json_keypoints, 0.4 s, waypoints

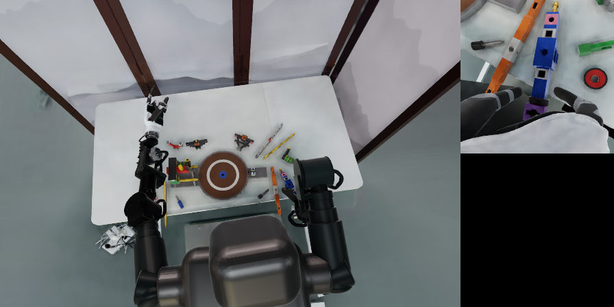R 294 -271 54, 33 48 -81, 49 -82 -29, 35, tips -31 127 185, -36 177 193, -34 130 137, -57 133 135, -75 133 133. L 678 258 292, 57 -42 71, 79 52 -32, 92, tips 55 103 187, 57 208 184, 48 129 136, 70 130 131, 89 132 128. Camera 40 19 1244, 36 -2 -93, -8 -100 -2
{"right": {"points": [254.9, -328.3, 152.0, 280.9, -247.9, 62.4, 307.9, -293.3, 46.5], "thumb": [-31.2, 126.7, 185.4], "index": [-36.4, 177.0, 192.6], "middle": [-34.4, 130.3, 137.1], "ring": [-57.1, 132.6, 135.4], "little": [-75.4, 132.6, 133.3]}, "left": {"points": [610.1, 307.8, 206.8, 722.5, 286.6, 273.6, 634.0, 228.4, 310.0], "thumb": [55.2, 103.0, 187.1], "index": [56.7, 207.7, 184.3], "middle": [47.9, 129.1, 135.6], "ring": [69.5, 130.2, 130.9], "little": [88.6, 132.1, 128.1]}}

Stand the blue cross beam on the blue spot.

{"right": {"points": [256.3, -326.1, 144.4, 282.7, -246.8, 54.3, 308.6, -290.1, 39.2], "thumb": [-31.3, 126.5, 185.5], "index": [-36.4, 177.2, 192.6]}}
